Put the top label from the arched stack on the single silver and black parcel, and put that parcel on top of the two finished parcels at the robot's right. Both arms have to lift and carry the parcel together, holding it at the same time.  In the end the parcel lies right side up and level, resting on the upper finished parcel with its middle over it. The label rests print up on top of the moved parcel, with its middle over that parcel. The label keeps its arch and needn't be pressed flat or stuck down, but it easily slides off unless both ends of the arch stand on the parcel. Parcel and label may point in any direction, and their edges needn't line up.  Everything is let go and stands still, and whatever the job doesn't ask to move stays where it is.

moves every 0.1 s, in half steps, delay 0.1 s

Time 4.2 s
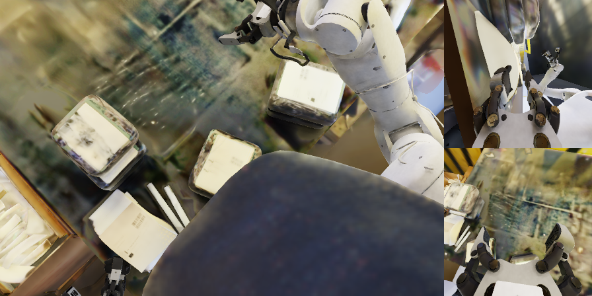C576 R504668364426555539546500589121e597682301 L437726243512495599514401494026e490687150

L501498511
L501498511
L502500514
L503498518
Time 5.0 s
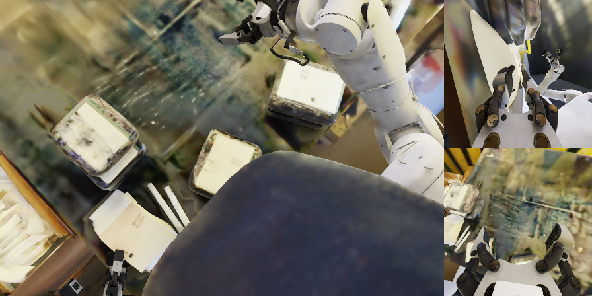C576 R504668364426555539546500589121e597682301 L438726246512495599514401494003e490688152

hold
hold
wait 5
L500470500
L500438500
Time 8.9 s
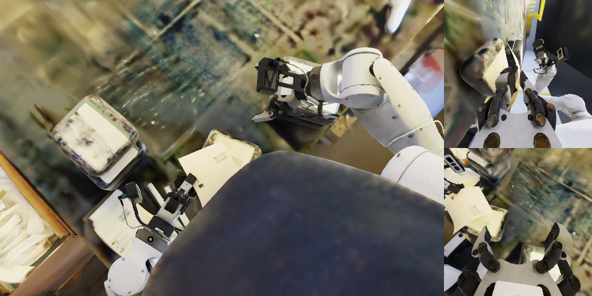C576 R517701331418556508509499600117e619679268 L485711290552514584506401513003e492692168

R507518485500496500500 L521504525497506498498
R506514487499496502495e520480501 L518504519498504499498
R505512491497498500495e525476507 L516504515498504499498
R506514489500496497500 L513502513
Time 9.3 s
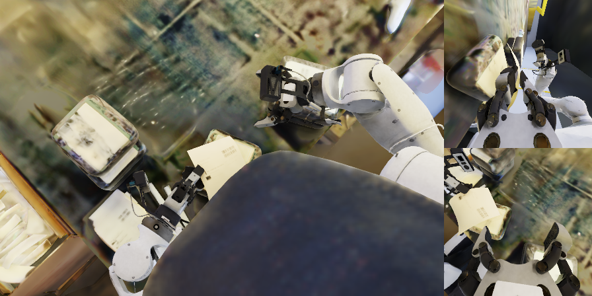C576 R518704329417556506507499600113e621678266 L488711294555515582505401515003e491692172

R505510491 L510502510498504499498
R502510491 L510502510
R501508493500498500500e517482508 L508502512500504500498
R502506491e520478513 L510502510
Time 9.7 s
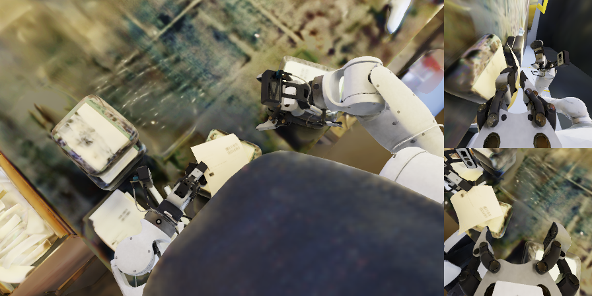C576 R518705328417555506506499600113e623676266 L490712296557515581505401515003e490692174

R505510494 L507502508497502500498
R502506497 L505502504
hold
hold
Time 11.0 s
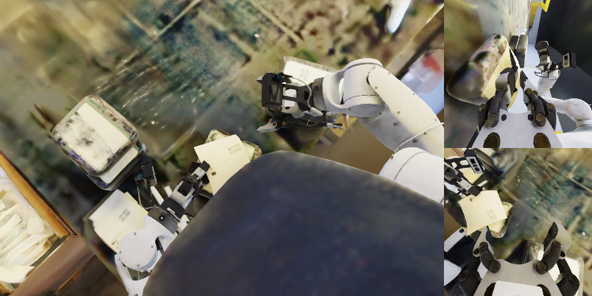C576 R519706327418556505505499600113e625674267 L491718297557516580505401516003e489693176

L500512500
L500506500500502500520
L500502500500502500520
L500500500500500500515
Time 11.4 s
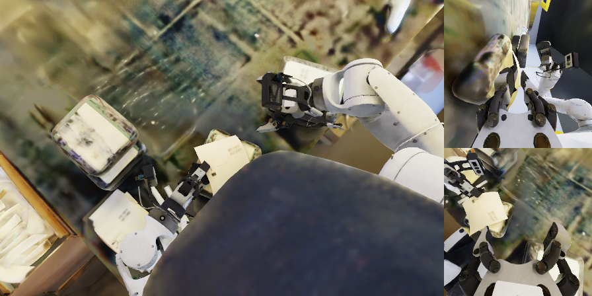C576 R519706327418556505505499600113e625674267 L491720297558516580505401516019e489693176

hold
hold
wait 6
L487502487
L473504476
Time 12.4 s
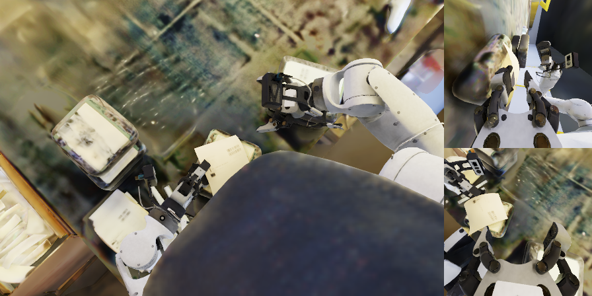C576 R519706327418556505505499600113e626673267 L491719297558516580505401516022e489692175

L464500458
Re513484516 L466494450502500501500
Re515482517 L476496460506506515500
R502504497 L487498474512512527500
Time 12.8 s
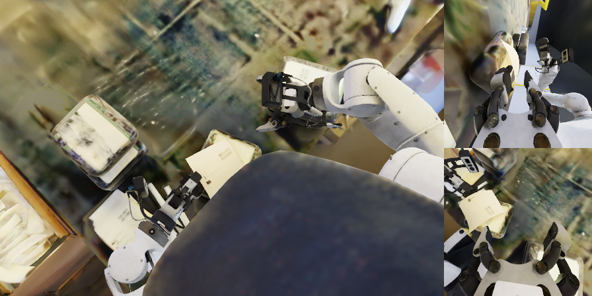C576 R519706327418556505505499600113e626672268 L485719288559517579509401514022e486692171

L494498485513514531507
L496500489512514533507
Re510486516 L496500492512514533507
Re512484517 L496500492515516532500
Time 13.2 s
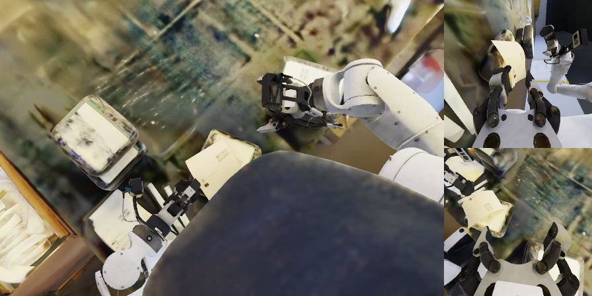C576 R519706327417556505506499600113e627671268 L485719285562523575533406502029e482692168

R508504486 L495500491515516532505
R512506476 L495500491512514533500
R520510462500502497500 L495498491512514533506
R525512456 L496498492515514532500
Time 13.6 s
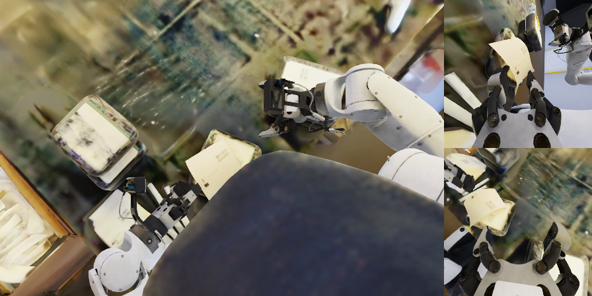C576 R521708322418558505505498600113e630668264 L484719283564531570553416488035e478691167

R527512450498504499500 L496500492515514532506
R529514451497506498500e521460442 L496502492513516531500
R527516450e520456449 L495504493513518531509
R527520453500502497500 L494506498515518530507
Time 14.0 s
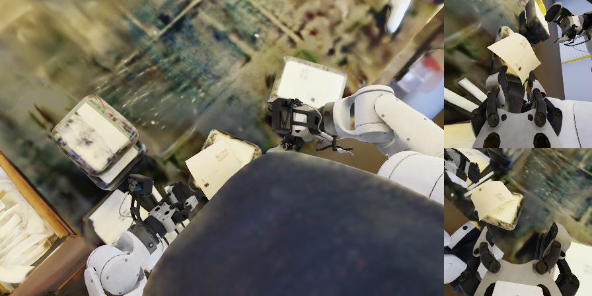C576 R526711312419559507507498600113e632664253 L484720281564538567569433472042e475690166

R522528456498502496500 L496510502514520527513
R515532458 L495516503513522526510
R506538467498500499500 L493520505513524526516e452490518
R503544474e511484506 L494522508513526526511e445486520
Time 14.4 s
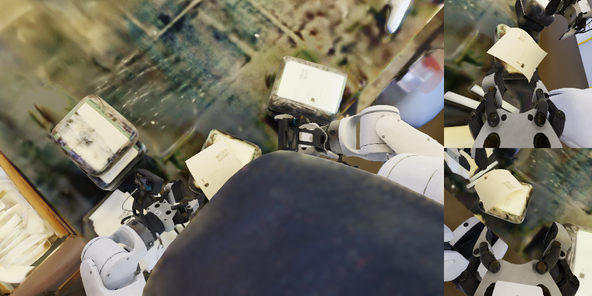C576 R530718305421561507507498600113e632660246 L484722281567543561574451454059e470690169

R498544483498498499500e512492523 L494524508513526526517
R498548483498494496500 L493522509512526523512
R491544493 L494522511512526523517e440478524
R487542497500496503500 L493522512514524524512e407458517
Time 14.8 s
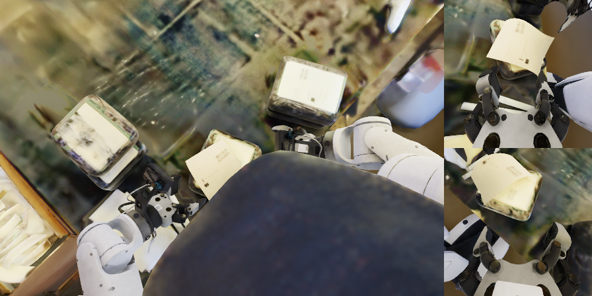C576 R529727302422563505506499600113e632661247 L484726283570548553570469436079e460686174

R482536501501494506500 L490528502512528527517
R479534504501496506500 L492528501512528527512
R486518504e502508527 L493516502506516518507
R488514506500498503500e502506530 L495520503504514514512
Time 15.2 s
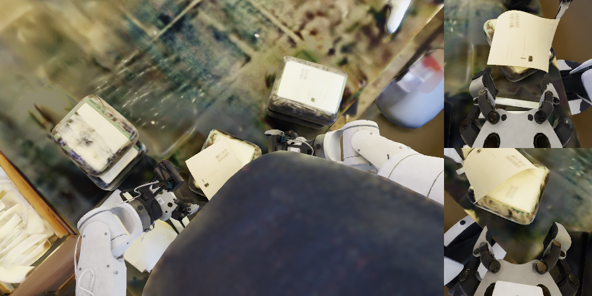C576 R526734302420560504504499600113e630665251 L483731284570555545562485423096e446679178

R485516503501496506500 L499522507509516515511e469474529
R485518506501496506500 L498522506507516513507
R489512504 L498520503504512511508
R493506505 L501514508503506505507
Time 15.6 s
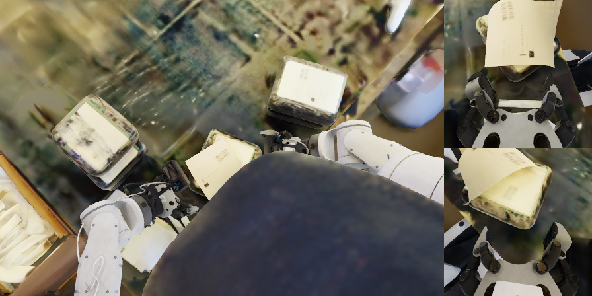C576 R523737303419558501501499600113e629667254 L484735285569559541554494416108e441675183

R495504503500498503500 L504510508503504502500e478478521
R496504505 L501512506502504501500e473472522
R496504505 L496514499501506506500
R495504503 L498514503501504506500
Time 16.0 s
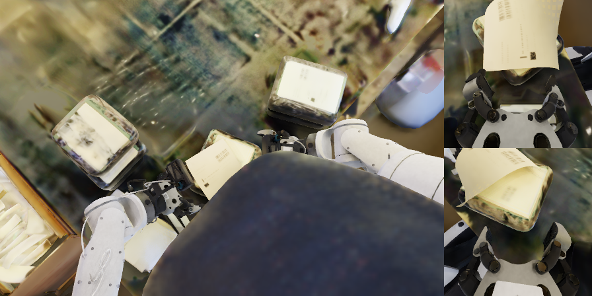C576 R522738303418558501500499600113e629669256 L485737286570559540551497414112e439672186

R496504502500500503500 L501508506
Re507494513 L499504504e484482513
Re507492513 L496502502e484482510
L493504497
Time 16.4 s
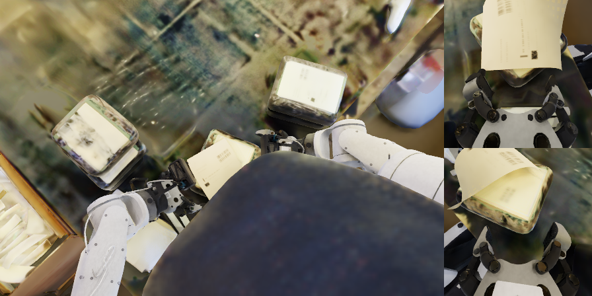C576 R521739303418557501500499600113e628669257 L486738286570559539551497414112e438671188

L496502499
L494502501
hold
hold
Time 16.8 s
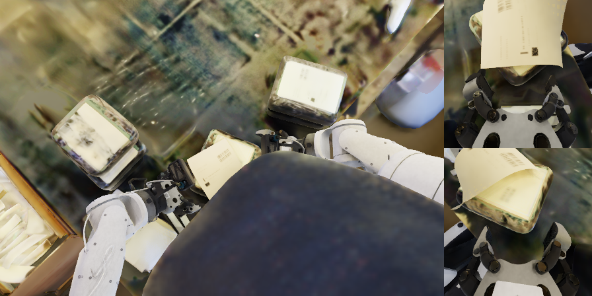C576 R521739303418557501500499600113e629669257 L485739286570560539551497414112e437670188

hold
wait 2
L502496504500504500500
L505492507500506500500
L508488512502510501500
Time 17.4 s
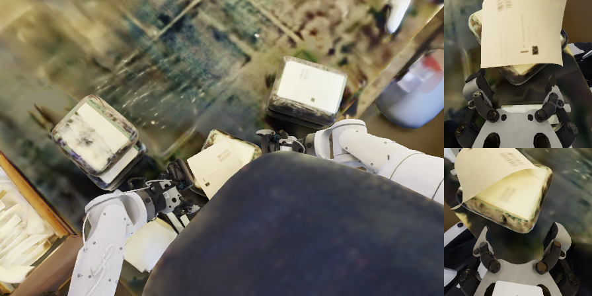C576 R521739303418557501500499600113e629669257 L485738287571560538549497413112e437669190

L511488512500512500500e483470537
L510490513500510500500e480464541
L505494509500510503500
L505496509500508500500
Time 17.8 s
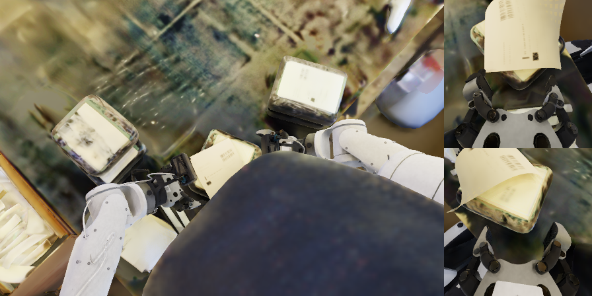C576 R521739303418557501500499600113e629669257 L487736289573560533542498409112e435665196

L507494511500508500500
L507494511500508500500e491470537
L507494508500506500500e487464533
hold
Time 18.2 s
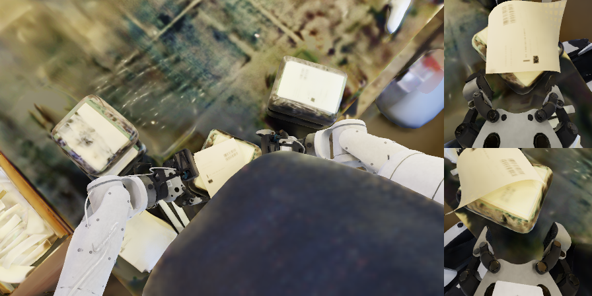C576 R521739303418557501500499600113e629669257 L488735291575559529538498407112e434662201

hold
hold
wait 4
L486502492500494500495
L471506485500486500495
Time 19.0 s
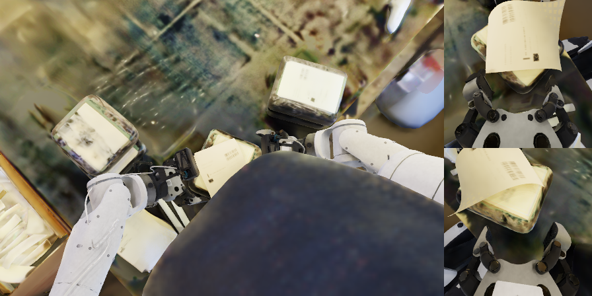C576 R521739303418557501500499600113e629669258 L488735290575560530539498408111e433660201

R488504496 L478516477500484500484
R476510491 L495520478500484500487e484492469
R482508493 L504512483498492499492e487486487
R484502495502500501492 L508512486497498500489
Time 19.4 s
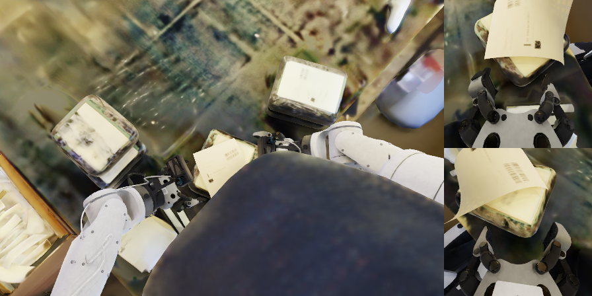C576 R518740302417556500500499600113e628670258 L485738287571560537548497412096e431660196

R483502496503500500492 L514510501500496500490
R485500496500500500495 L514510498500498500494
R487498497500500500495 L517504498500500500494
R485496496500500500495 L517500501500500500495
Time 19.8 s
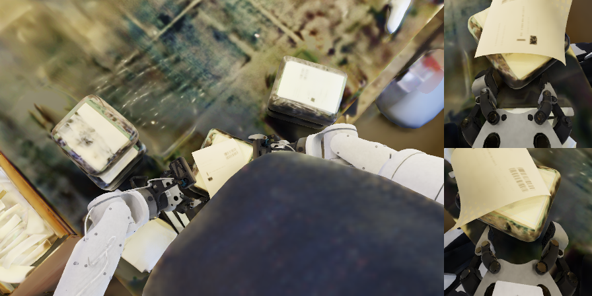C576 R516741301418557501500499600104e627672258 L486739288570560539551498414086e430660196

R485494496 L520498503e498492512
R487494494 L522498502e499490514
R485492490500498503495 L524496502500504497494
R483492489500498503505 L527494501500504497494
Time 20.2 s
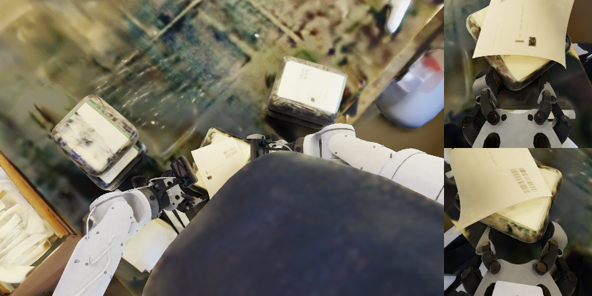C576 R515741302419558502501498600103e626672258 L486740288569561540552498414084e430659197

R479490488 L532494502500502497495
R480490487 L534492502502504497505
R481488485496498505500 L536492500504504495500
R483488483496498505500 L536492500502504494500
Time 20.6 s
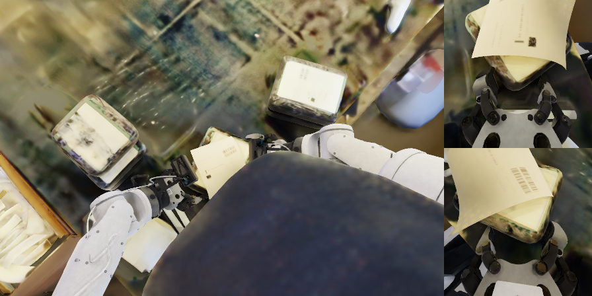C576 R515741302419559503501497600103e625673258 L486740289567562540552499415084e430659197

R483488483498498506500 L537490499501504493500
R483488483497496507500 L535490497501504493500
R483488483497496507500 L535490497502506494500
R483488483496498505500 L537490499502506494500
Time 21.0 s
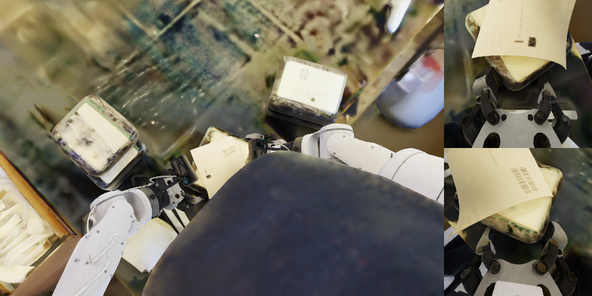C576 R515741302419559503501497600103e625673258 L486740289567562541552499415084e430659197

R484488482496498505500 L537490499501504493500
R484488482496498505500 L537490499501504493500
R484488482498496506500 L537490499502506494500
R484488482497496507500 L537490499502506494500
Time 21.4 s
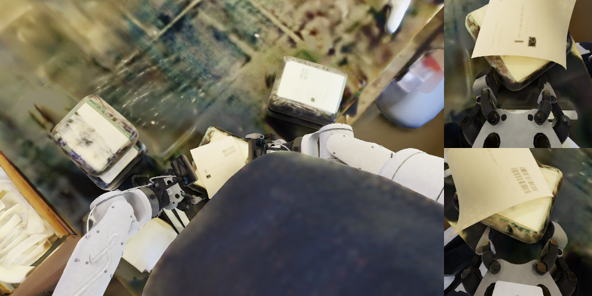C576 R515741302419559503501497600103e625673257 L486740289567562541552499415084e430658197

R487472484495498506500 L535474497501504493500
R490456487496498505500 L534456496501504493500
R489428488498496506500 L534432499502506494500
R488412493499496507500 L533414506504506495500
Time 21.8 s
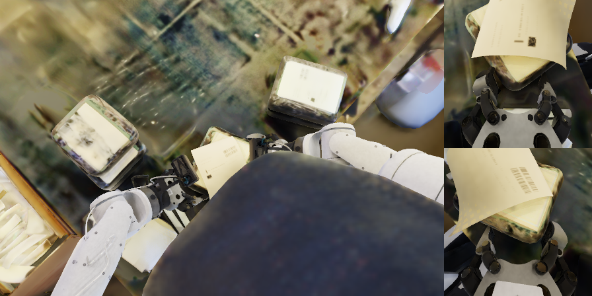C576 R516736302420560502501498600103e627671257 L486735288567562540552498415084e428656196

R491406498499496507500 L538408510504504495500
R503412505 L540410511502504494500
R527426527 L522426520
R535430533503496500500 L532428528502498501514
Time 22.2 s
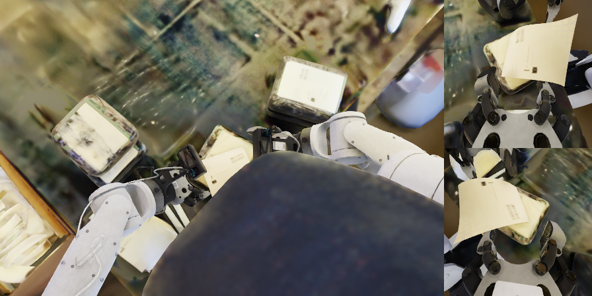C576 R516718303417556499500500600099e631666257 L493718291570560539551497414079e426652197

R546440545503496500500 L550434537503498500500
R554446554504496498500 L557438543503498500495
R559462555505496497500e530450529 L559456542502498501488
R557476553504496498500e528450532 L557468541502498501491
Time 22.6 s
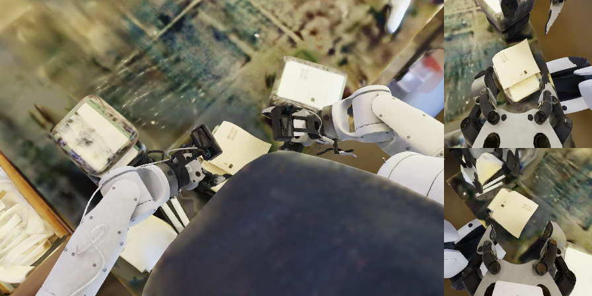C576 R526706312417555497496499600099e635659261 L503707300568560542554498416081e427649203

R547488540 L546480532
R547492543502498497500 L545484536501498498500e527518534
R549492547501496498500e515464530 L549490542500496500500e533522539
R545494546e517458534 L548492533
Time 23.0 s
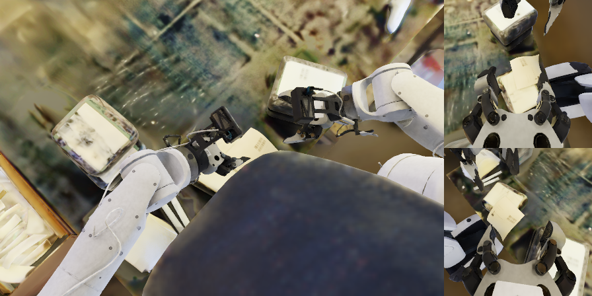C576 R535704320417555495494499600099e639652265 L513704308567560544556498417079e432651211

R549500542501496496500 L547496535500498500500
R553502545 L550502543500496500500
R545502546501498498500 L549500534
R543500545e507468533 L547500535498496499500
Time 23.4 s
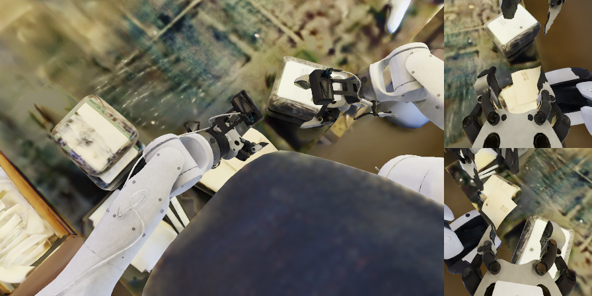C576 R545704328418557493491500600099e641646271 L523703315567559545557498418079e439653220

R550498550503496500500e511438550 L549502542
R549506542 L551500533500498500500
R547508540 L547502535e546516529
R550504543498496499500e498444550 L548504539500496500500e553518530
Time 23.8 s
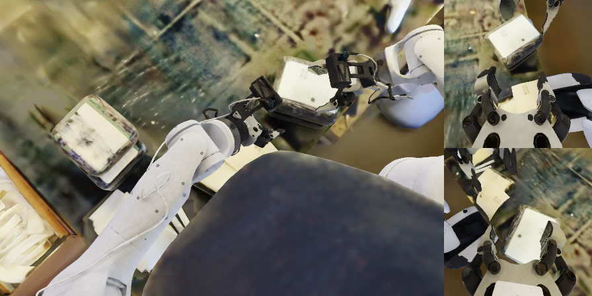C576 R553704337417556492490498599099e642638279 L532703323565560546559498419079e448654227

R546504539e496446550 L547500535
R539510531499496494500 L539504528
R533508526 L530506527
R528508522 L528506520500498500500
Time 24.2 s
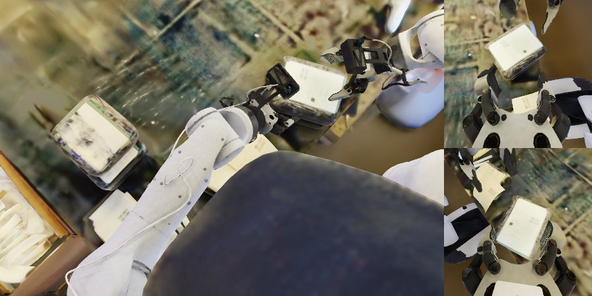C576 R562704344418556490487499599099e641630286 L541703330565559548561497421079e456655232

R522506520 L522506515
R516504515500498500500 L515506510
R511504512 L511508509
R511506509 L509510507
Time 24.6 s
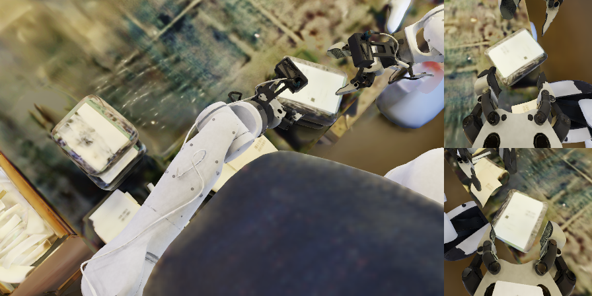C576 R565705347418556490487499599099e640628290 L544704333564559548561497421079e461655235

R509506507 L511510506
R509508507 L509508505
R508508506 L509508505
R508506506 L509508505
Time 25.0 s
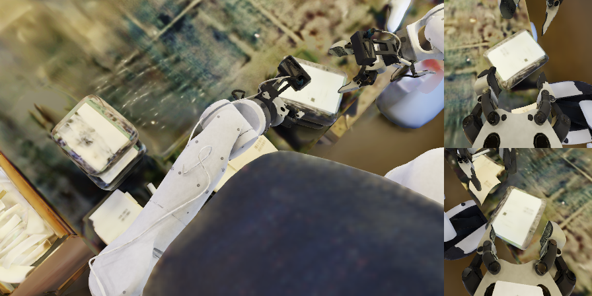C576 R567707349418556489487499599099e639628291 L546705334564559548561497421079e463655236

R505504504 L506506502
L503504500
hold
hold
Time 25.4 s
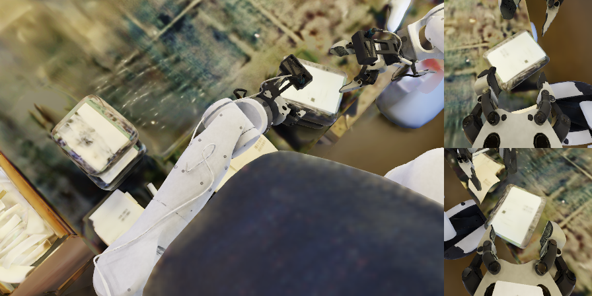C576 R567707349418556489487499599099e639628292 L546706335564559548562497421079e465655236

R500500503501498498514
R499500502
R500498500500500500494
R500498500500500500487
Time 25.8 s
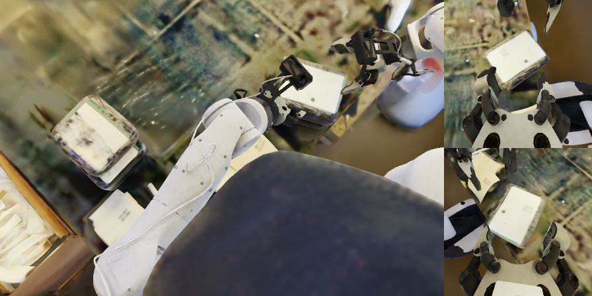C576 R567707349418557489486499599107e639628292 L546706335564559548561497421079e465655236

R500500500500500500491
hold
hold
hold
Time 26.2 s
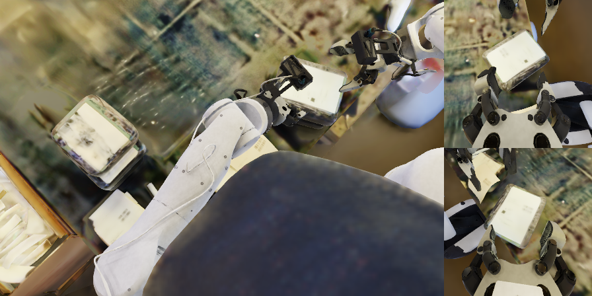C576 R567707349418557489486499599098e639628291 L547706335564559548561498421079e463656235

R507498488509496502500 L478500483
R514496476517490504500 L458500466500502500500
R518494468521490506489 L441500458500504500505
R519494467521490506489e516528438 L444496455500504500505
R519496464520490503493e514532437 L441494455500504500500
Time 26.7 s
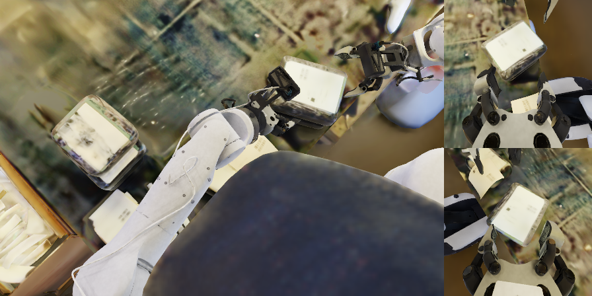C576 R571707343418557490477485596089e641629285 L537707327565560546559498419083e454657230

R514490470522492507491 L441494455500504500505
R516492467522490507492 L440494457500504500500e452508451
R520496465521488506495 L443494457e456508449
R512498479510494503500e502522463 L464496474
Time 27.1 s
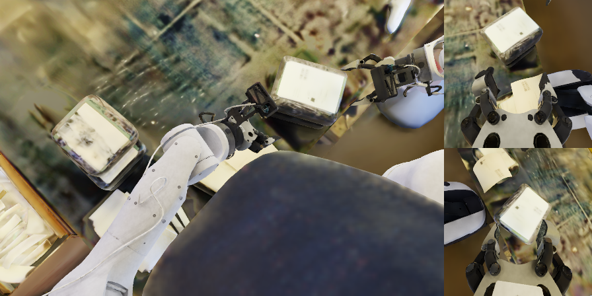C576 R574705337416554492471467590080e643632275 L525706317567560544557497418087e444657221

R511500480512494502493e501530460 L463496473500504500500
R505494478521492506493 L454494461501506498500
R509498469521490506500 L437496460500502500500
R507500478510494503500 L463496476
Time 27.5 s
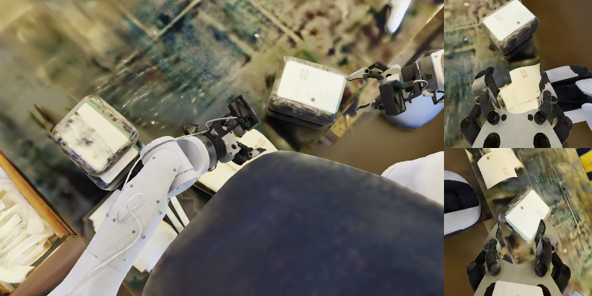C576 R576705333415553494466456583074e643635267 L517706310568560542554497416087e437657213

R503504480510494503494e496530463 L464494474502502501508
R499506476519490505494e492540455 L454492461503504500508
R496504476522492507500 L437496457500504500505e470498445
R497502485512494504500 L460496476e485502468
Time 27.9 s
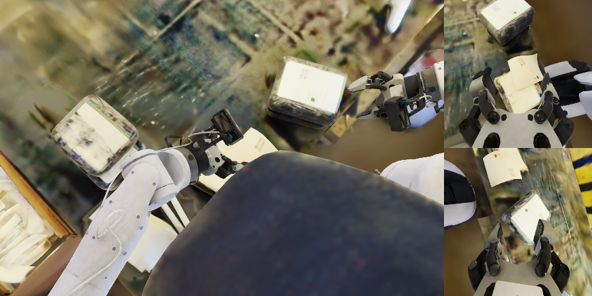C576 R576706328415552495462446575069e643638261 L508706302570560540551497414095e432655206

R493506484512494504494 L463496476
R488512480520490503494e491530470 L454496461502504501500
R487514474520490503500e489534466 L441498458
R478514477527488508494 L451496466500502500506
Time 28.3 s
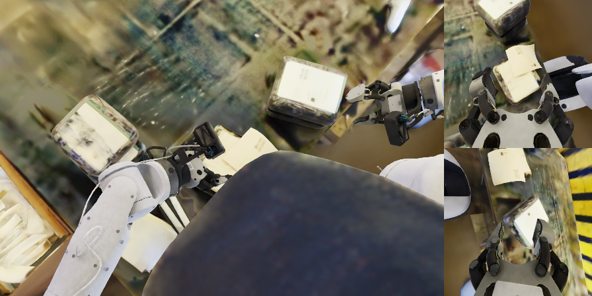C576 R575708325414551496459436565063e642641256 L499706295570560538550497413095e428654198

R473520470531484509494 L455494469501504498506
R469522468531484509491 L471494485
R469522468531484507494 L488496498
R471524469531484507492 L499496502
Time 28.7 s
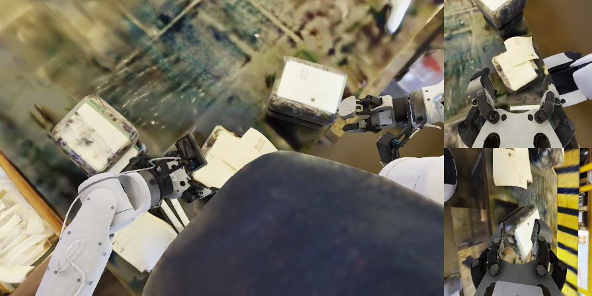C576 R569712319412548497456421542054e640646251 L494705291571559537548497412100e425652193

R471524469532484508494 L499496502e493482505
R471524469532484508491 L499496502e491480505
R468524469531484509494
R467524471531484509492
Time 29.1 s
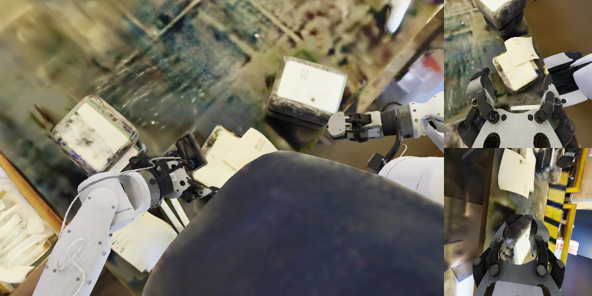C576 R563717313410544496456411515044e637650247 L494705291571559537548498412100e425651194

R468526472531484507494
R463532476529486508492e488524498
R455538479527486511495
R471526485513492506500 Le493482505
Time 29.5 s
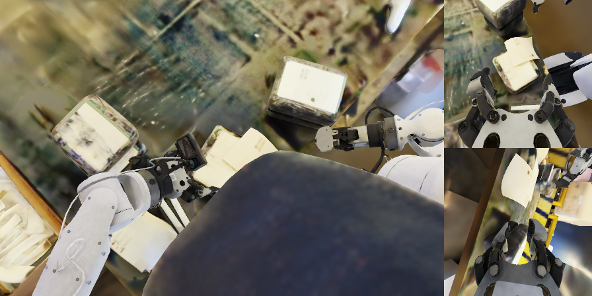C576 R556723308408539495461408489035e635655246 L494705291571559537548498412100e424650194

R472520493509494505495 Le492482507
R469524493512492504500
R468524495511494506500e497518520
R474520497508496506500e500510523
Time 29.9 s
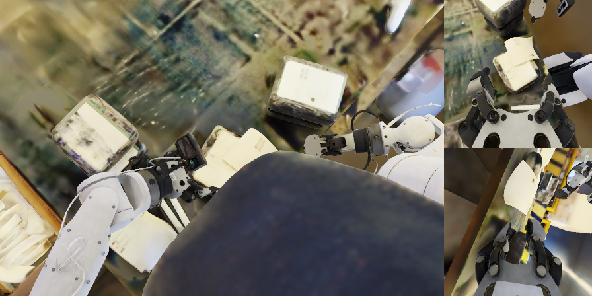C576 R550727307407536495465408481030e633660247 L494705292571559537548498412100e424648194

R487514494503496502500
R487512497504496501500
R487512497504496501500
R487510497503498502500 Le495484506
